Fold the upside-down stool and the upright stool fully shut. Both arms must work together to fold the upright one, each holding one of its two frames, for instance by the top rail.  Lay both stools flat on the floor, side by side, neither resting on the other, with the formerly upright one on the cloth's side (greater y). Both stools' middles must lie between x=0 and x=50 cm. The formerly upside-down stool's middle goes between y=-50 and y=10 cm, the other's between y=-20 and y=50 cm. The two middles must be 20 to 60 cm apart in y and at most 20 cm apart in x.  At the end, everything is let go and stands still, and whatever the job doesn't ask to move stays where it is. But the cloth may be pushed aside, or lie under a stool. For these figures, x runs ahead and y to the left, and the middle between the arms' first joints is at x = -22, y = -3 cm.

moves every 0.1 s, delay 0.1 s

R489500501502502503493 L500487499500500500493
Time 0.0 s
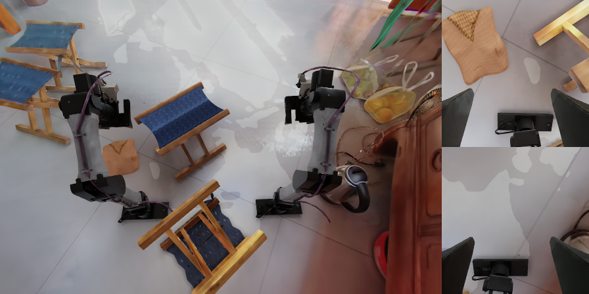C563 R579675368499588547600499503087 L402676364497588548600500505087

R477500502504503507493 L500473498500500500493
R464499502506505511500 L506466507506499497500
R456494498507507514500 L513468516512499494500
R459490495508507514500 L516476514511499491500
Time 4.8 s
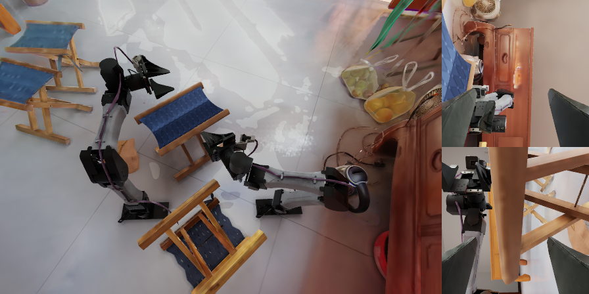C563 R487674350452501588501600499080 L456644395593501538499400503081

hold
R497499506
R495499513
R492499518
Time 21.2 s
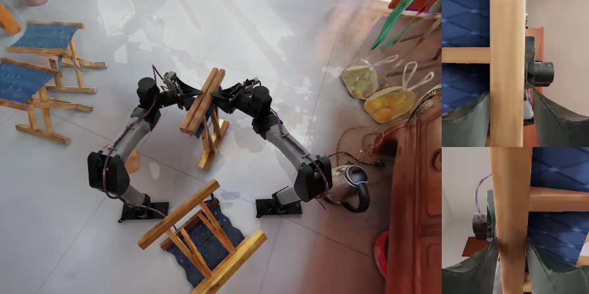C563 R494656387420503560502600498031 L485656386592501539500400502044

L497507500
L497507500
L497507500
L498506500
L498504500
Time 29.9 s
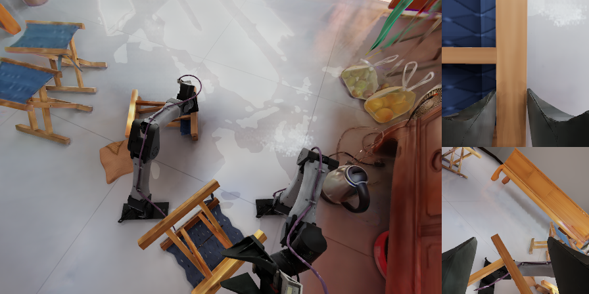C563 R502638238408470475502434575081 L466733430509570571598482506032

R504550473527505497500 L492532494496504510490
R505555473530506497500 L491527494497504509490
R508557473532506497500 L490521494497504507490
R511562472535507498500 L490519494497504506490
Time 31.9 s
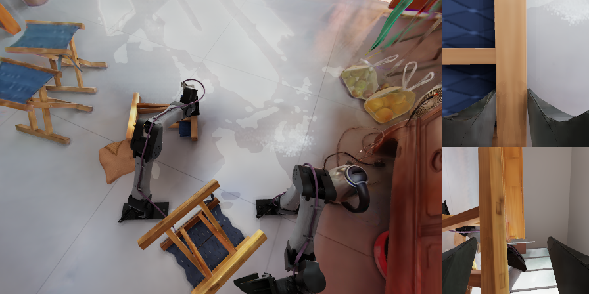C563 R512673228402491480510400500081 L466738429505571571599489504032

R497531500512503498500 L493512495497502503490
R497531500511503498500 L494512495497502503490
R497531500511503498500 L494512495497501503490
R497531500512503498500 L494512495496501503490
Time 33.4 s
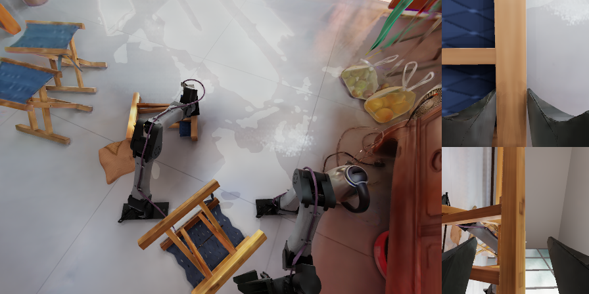C563 R512681227402495481508401489081 L466738429505570571599489503034

R481493514 L500496500500499500531
R478487516496498500500 L497502497
R479483516493497501500 L497489496
R482484513492496501500 L496478495
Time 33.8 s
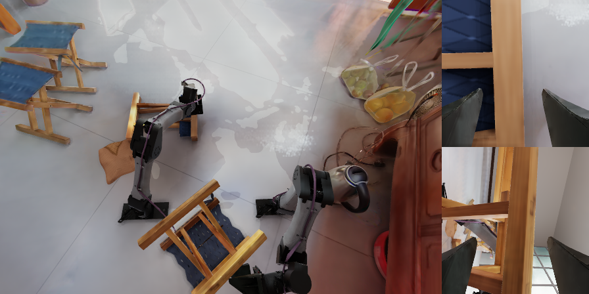C563 R505681233401497485506402483081 L466737430506569572599489502067

R490488506494496501500 L497476496
R496491501495496501500 L499468498
R500491500495496501500 L502462500502499497500
R500492501495497501500 L504457501503500497500
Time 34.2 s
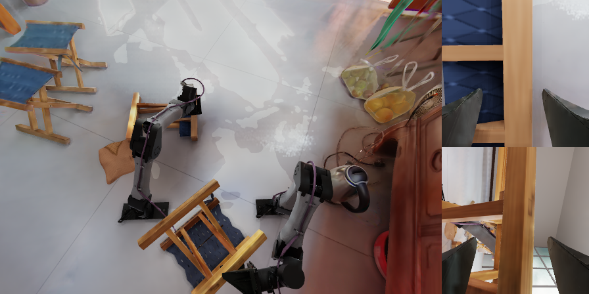C563 R502680235401497483506401485081 L464737428503573568600493504067

R500491502495498501500 L506455502505500496500
R500491502495498501500 L508458501505500496500
R500492502496499501500 L508463500504500496500
R500495501497499500500 L507466499503500496500
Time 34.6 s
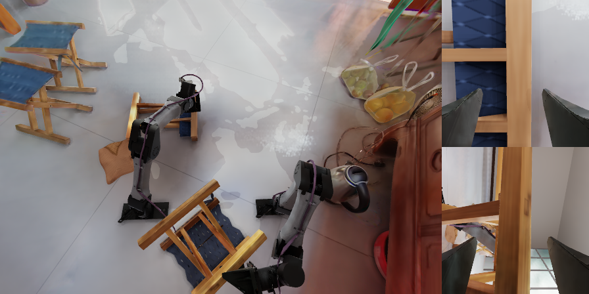C563 R502679235402496482507401487081 L463731429503572569600492504067

L507468499503500496500
L507466499503500496500
L507466499503500496500
L507468500504500496500
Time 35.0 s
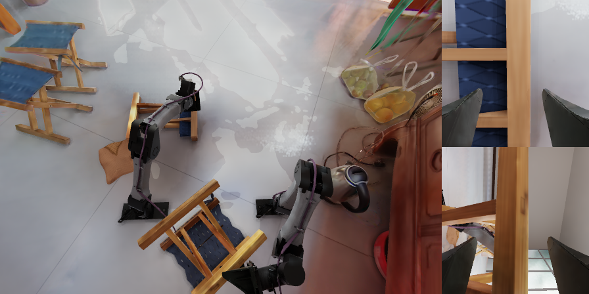C563 R502678235402496481507401489081 L463728428503573568600493504067

L507471500504500496500
L507474499503500496500
L507475499503500496500
L507475499503500496500
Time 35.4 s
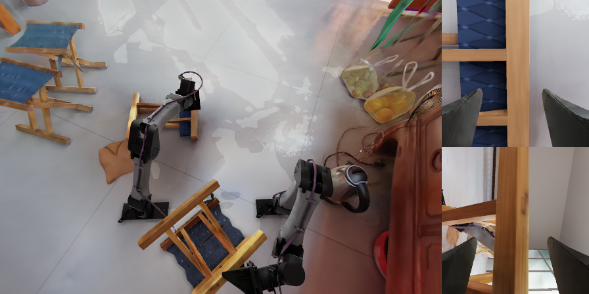C563 R502679235402496481506401489081 L463727428503573569600493504067

L507475499503500496500
L507477500503500496500
L507485500502500497500
L506495498
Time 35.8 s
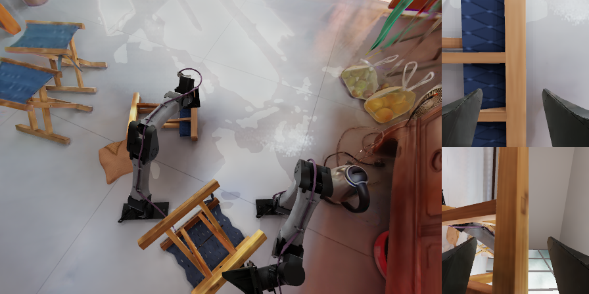C563 R502679235402496481506401489081 L463720429504570571599491504067

L505504497
L503506498
L502506499
L501505499
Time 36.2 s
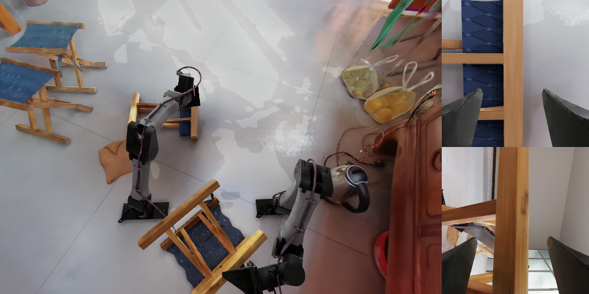C563 R502679235402496481506401489081 L464719429504570571599489504067

L501505499
L501505499
L501505499
L501505499
L501505499
L501505499
L500504500
L500505500
L499504500
L500504500
L500504500
L499504500
R500500500500500500494 L495495492
R500500500500500500494 L490486485498500500500
R500500500500500500488 L483476477497500501500
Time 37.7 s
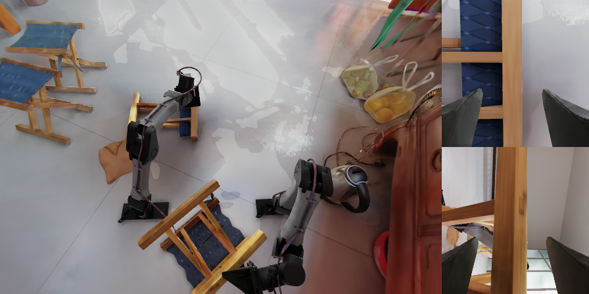C563 R502678235402496481507401489075 L463721427504572569599490504067

R500500500500500500488 L479462474499500500500
R500500500500500500488 L479452476502500499500
R500500500500500500488 L473452476502500499500
R500500500500500500488 L468459475500500500500
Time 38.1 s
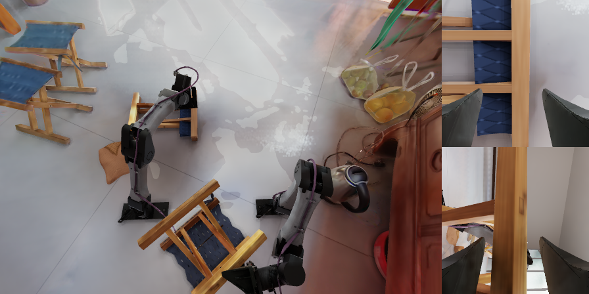C563 R502678235402496481507401489060 L460713420504575566599491505067

R500500500500500500488 L468467475499501501500
R500500500500500500488 L469470474499501502500
R500500500500500500488 L469470472499502502500
R501500500500500500488 L469470473499502502500
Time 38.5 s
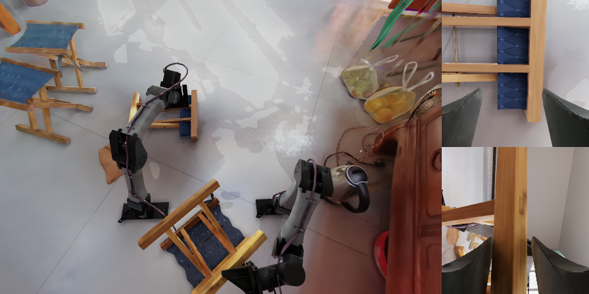C563 R502678235402496481507401489039 L450703411502578563600492506067

R500493501500500500488 L468470472499501501500
R500485502499500501488 L467472471499501501500
R500480503499500501494 L469473471499502501500
R499468507499501502494 L469475470499502502500
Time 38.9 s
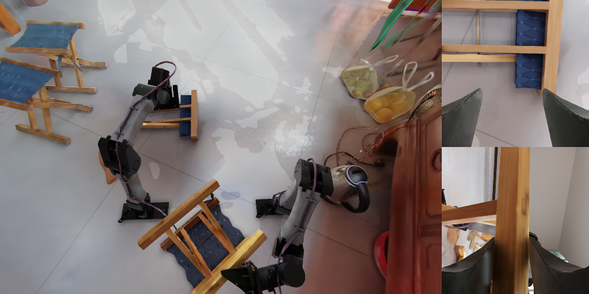C563 R501678235402497481505401488036 L440696403501581559600494507067

R499456510499501502494 L469477469498502502500
R499448512499500503504 L470479469498502501500
R498445517498500504500 L468479470499502501500
R497445520497500505500 L468478469499502501500
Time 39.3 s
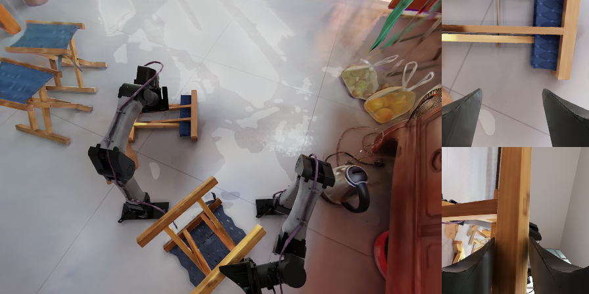C563 R500670240401500484502401487035 L431690394500583555600495507067

R497448520498499505500 L469480469499503502500
R496453522499498505500 L470481469499503502500
R495456527498499505504 L470480469500503502500
R495458529498499505500 L470481470500503502500
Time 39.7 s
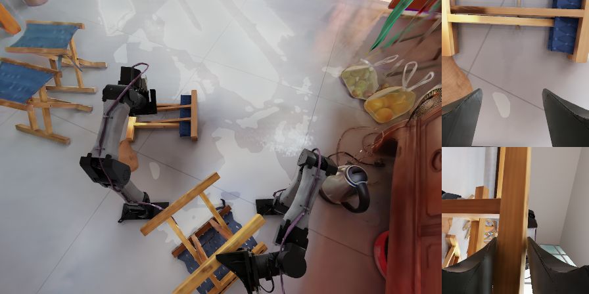C563 R498663246401501486501401486032 L422686385498586552600498508067

R498462519497499505504 L471480469500503502500
R502467508496498506500 L472480469500504501500
R503470501497497506504 L474479471502504501500
R504473500497497506500 L482479481504504501500
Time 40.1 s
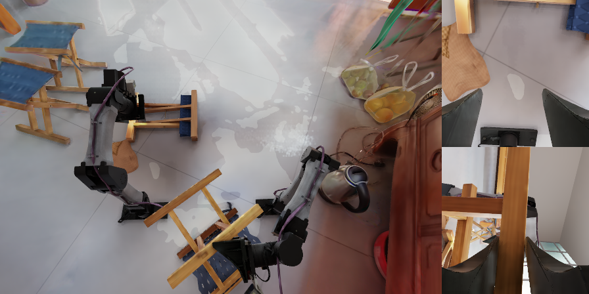C563 R496660252401501488501401486029 L410683374497589546600499509067

R504473501497498506504 L487480483505504501500
R504474501498498505500 L489482484504504501500
R504475502498498505500 L488484483503503501500
R504478502498499505504 L489484485504503501500
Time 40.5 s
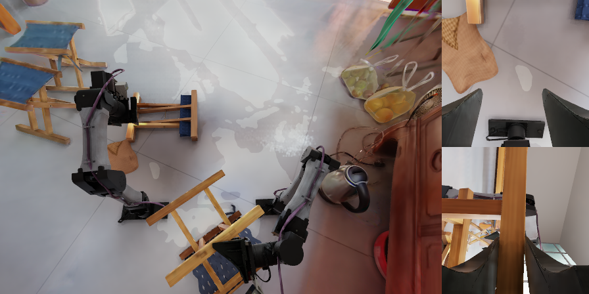C563 R496658252401500487502401487027 L407681370497589545600499507067

R503483503499499504500 L491484487504502501500
R502487503 L493485488505502501500
R502492503 L494485490505502501500
R501495502 L494486490504502501500
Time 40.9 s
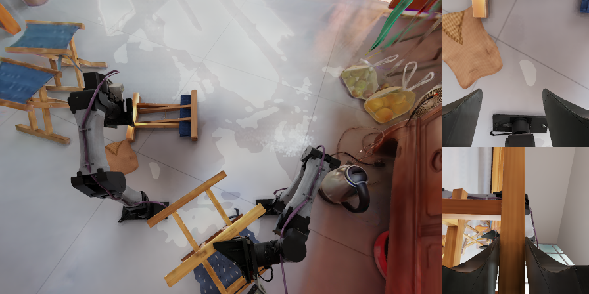C563 R496654252401497485505401487027 L404679367497590545600499507067

L494487489504502501500
L494488491504502501500
L496488493504502501500
L498489495504502501500
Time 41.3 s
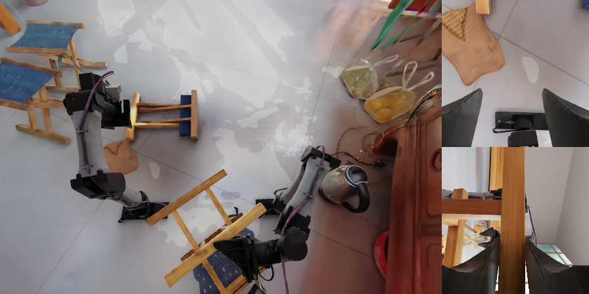C563 R497654252401496485506401487027 L402679365498590544600500506067

L498489496505501501500
L498490496504501501500
L498490496504501501500
L499492497504501501500
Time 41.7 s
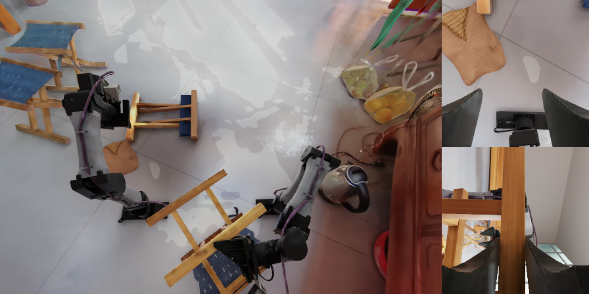C563 R497654252401496485506401487027 L402678364497589545600500506067

L500494498
L500498499
hold
hold
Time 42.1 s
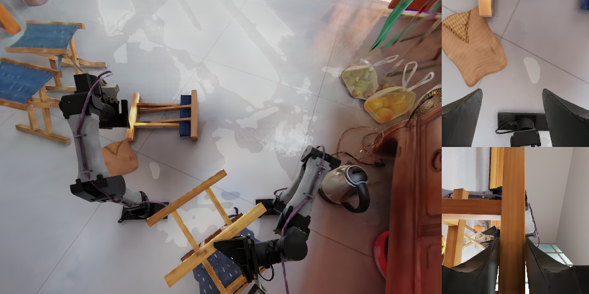C563 R497653252401496485506401488027 L402676363497588548600500505067

hold
hold
hold
hold
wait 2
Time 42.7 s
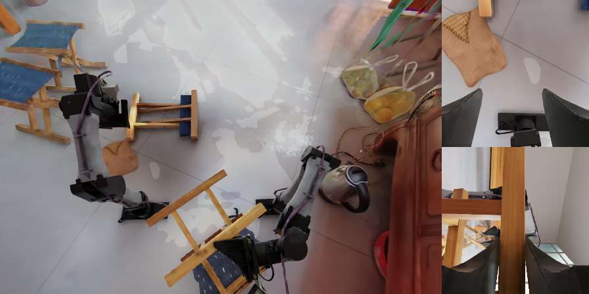C563 R497654252401496485506401488027 L402676363497588548600500505067

hold
R497498511499501499490
R494495522499503499490
R491492535499507499490
R489489542499509500490
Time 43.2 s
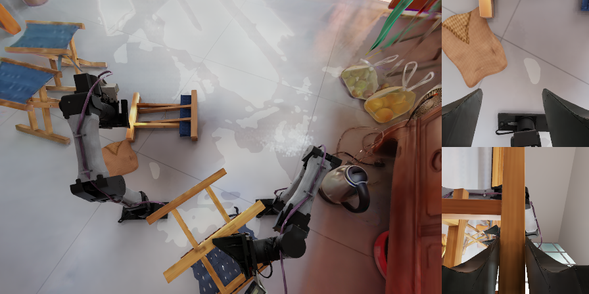C563 R495653258401497488504401489027 L402676364497588548600500505067

R489489544499510500490
R492493530499507499490
R492495528498507499490
R490497530497509498490
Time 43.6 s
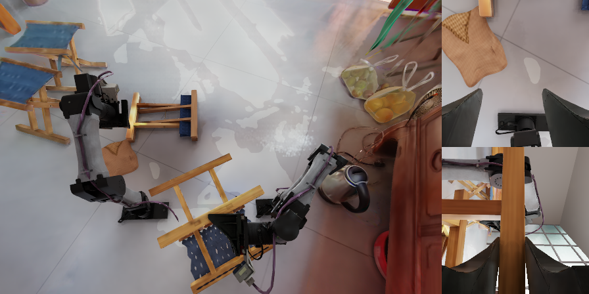C563 R492649270400497500503401490026 L402676363497588548600500505067

R489497538496512497490
R493497527497509498490
R493498529497510499490
R492500533497511498490
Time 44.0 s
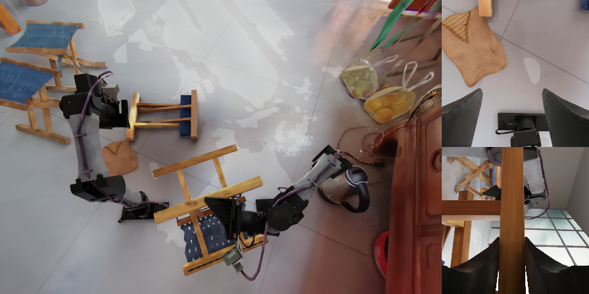C563 R490647282401498513501400493026 L402676363497588548600500505067

R491501540497514498490
R492503543498516497490
R493504543498516497490
R493507543498515497490
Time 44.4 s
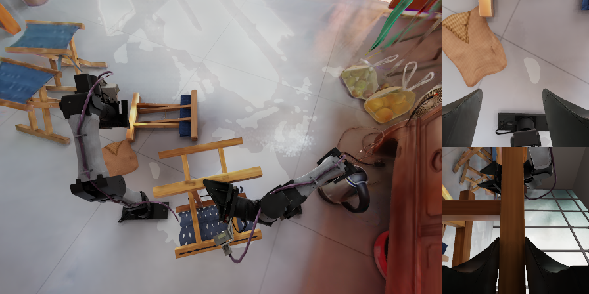C563 R489645295404499527500400496026 L402676363497588548600500505067

R492509529498511497490
R493511528499510497490
R494512530499510497490
R495512539498513497490
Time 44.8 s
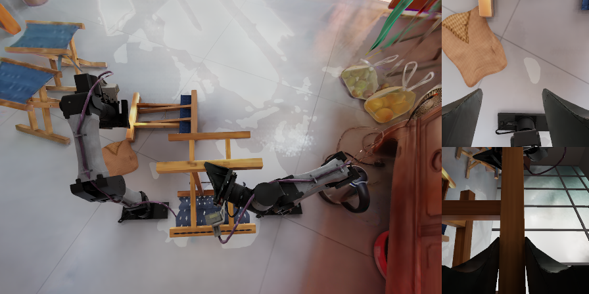C563 R489645307409499541500400498026 L402676363497588548600500505067

R496512530499510497490
R497512530499511496490
R498512533499511497490
R499512540498514497490
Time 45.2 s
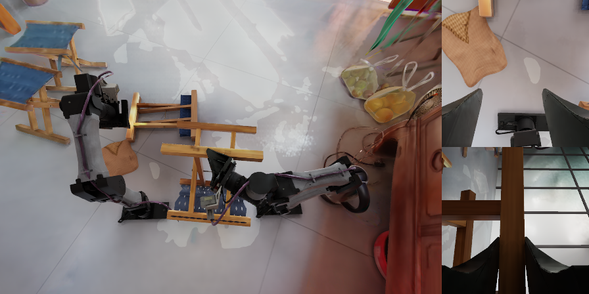C563 R490645320416500554500400500026 L402676363497588548600500505067

R499512531499511497490
R501510531499511498490
R502509534498512498490
R504510541498515498490
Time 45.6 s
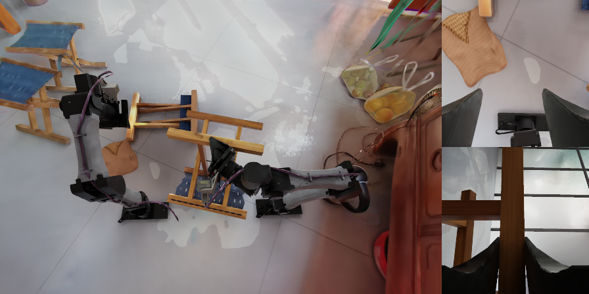C563 R493646332424501565499400500026 L402676363497588548600500505067

R502509530498512498490
R506508529498512499490
R510505532497514501490
R514504537496516501490
